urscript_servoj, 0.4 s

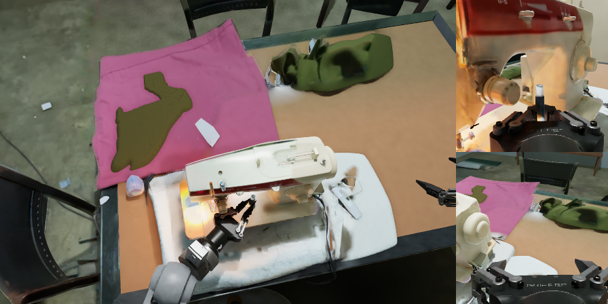R joints -142 49 112 121 53 -31 -49, 299 -479 302, 77 26 -58, 35 -94 3, 102. L joints 93 -72 -8 -121 0 14 23, 354 -82 136, 60 -77 -21, -79 -62 -1, 13. Camera 108 33 948, 45 -9 -89, -19 -98 0
servoj([-2.4797, 0.8489, 1.9517, 2.1060, 0.9289, -0.5494, -0.8501]) # right
rq_move(0) # right
servoj([1.6164, -1.2586, -0.1398, -2.1075, -0.0082, 0.2379, 0.3931]) # left
rq_move(222) # left

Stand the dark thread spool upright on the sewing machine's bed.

servoj([1.5909, -1.2636, -0.1079, -2.0962, -0.0059, 0.2600, 0.3575]) # left
rq_move(255) # left
